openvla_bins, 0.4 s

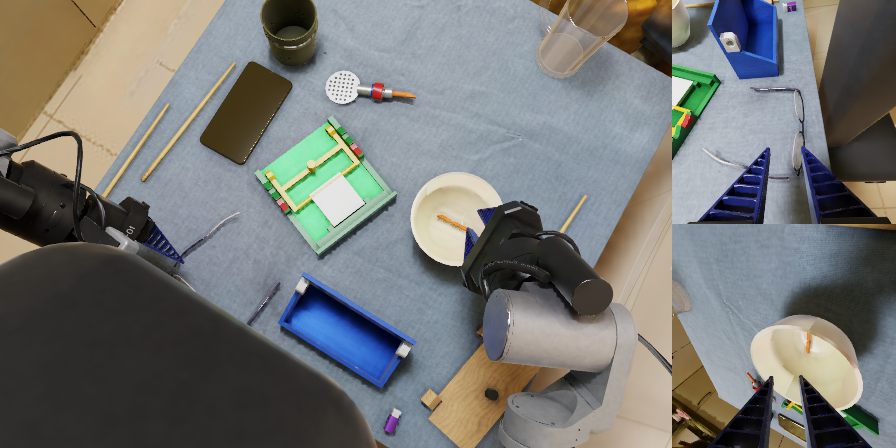R 192 -1 804, 3 -33 94, -43 85 31, 27. L -229 65 827, 67 47 57, -52 85 -8, 33. Camera 904, 0 -17 -99

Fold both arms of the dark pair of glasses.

128 128 128 128 128 128 67 119 130 143 121 125 136 85
